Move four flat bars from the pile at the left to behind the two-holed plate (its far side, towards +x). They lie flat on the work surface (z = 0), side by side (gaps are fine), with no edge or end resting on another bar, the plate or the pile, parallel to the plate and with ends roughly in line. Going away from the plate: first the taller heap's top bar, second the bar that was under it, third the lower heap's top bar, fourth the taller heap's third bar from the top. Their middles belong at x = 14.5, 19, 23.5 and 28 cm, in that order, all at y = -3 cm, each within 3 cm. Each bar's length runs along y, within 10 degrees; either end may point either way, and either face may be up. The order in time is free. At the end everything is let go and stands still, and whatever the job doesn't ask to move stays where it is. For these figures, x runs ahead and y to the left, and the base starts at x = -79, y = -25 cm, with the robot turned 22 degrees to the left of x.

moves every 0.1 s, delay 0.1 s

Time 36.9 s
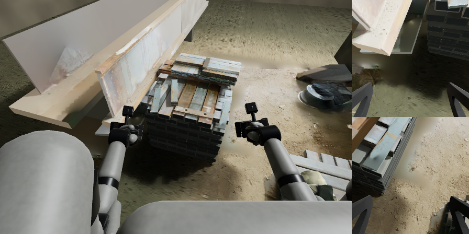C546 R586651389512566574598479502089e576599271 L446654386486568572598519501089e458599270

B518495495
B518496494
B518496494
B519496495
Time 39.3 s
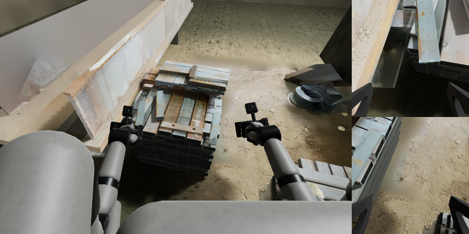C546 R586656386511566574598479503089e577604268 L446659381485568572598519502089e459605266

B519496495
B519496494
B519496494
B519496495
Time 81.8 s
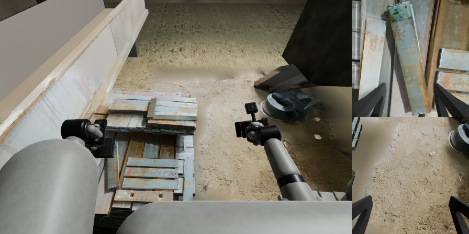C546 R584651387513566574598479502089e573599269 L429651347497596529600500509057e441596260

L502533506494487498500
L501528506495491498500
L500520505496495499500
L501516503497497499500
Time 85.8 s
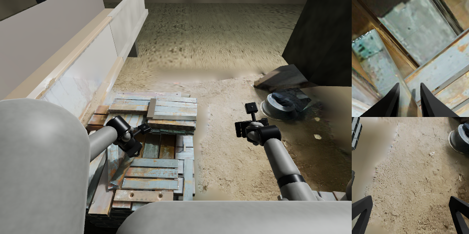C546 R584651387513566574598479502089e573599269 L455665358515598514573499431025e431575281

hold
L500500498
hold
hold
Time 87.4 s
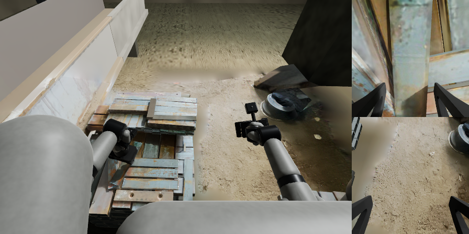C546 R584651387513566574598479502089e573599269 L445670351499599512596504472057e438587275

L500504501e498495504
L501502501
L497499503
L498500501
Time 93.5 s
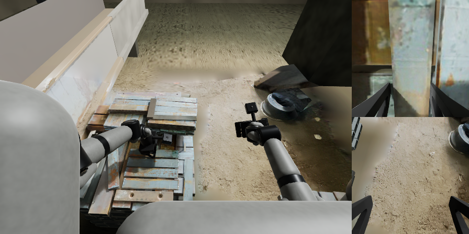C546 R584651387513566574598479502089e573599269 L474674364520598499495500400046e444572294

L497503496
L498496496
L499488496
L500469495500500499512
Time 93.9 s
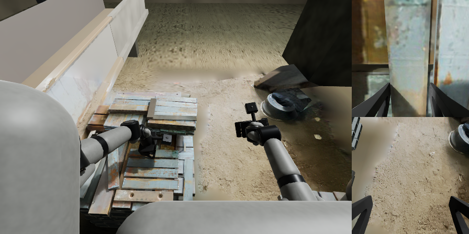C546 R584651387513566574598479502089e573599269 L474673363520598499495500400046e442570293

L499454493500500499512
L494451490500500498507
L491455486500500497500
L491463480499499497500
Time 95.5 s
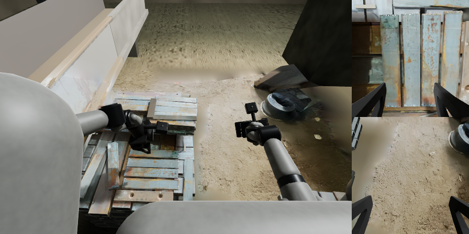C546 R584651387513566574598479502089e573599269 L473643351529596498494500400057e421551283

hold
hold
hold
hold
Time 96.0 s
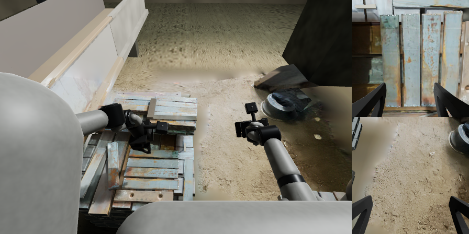C546 R584651387513566574598479502089e573599269 L473643352529596498494500400057e421551283

done
